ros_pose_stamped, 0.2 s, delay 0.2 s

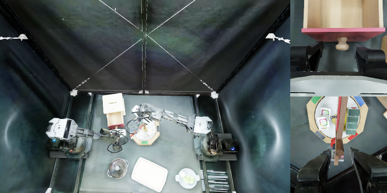R 119 -11 247, 1 0 -100, 63 77 0, 33. L 105 200 58, 48 11 -87, 20 -98 -1, 57. Camera -206 -10 1247, 44 0 -90, 2 -100 1
right_pose: {position: {x: 0.1187, y: -0.0113, z: 0.2475}, orientation: {x: 0.336, y: 0.942, z: -0.001, w: 0.005}}
right_gripper: {position: 0.0332}
left_pose: {position: {x: 0.1046, y: 0.2000, z: 0.0579}, orientation: {x: -0.962, y: -0.093, z: -0.255, w: 0.032}}
left_gripper: {position: 0.0568}

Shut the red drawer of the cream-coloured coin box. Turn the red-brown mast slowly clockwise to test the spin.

right_pose: {position: {x: 0.1163, y: -0.0115, z: 0.2535}, orientation: {x: 0.028, y: 1.000, z: 0.007, w: 0.003}}
right_gripper: {position: 0.0335}
left_pose: {position: {x: 0.1063, y: 0.2021, z: 0.0551}, orientation: {x: -0.961, y: -0.095, z: -0.258, w: 0.038}}
left_gripper: {position: 0.0566}
